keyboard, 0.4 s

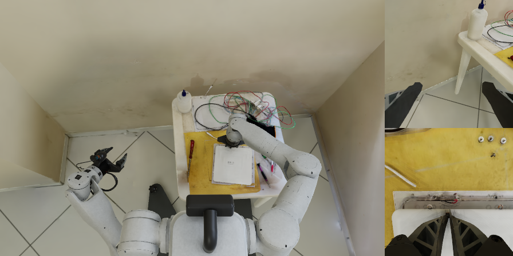R 184 1252 453, 0 100 1, 100 0 -10, 7. L -359 1110 379, 33 57 75, 92 -1 -39, 82. Camera 1295, -1 91 41, 100 1 0

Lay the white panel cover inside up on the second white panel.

R> a13 r30 w9 i7 q1 j3 x7
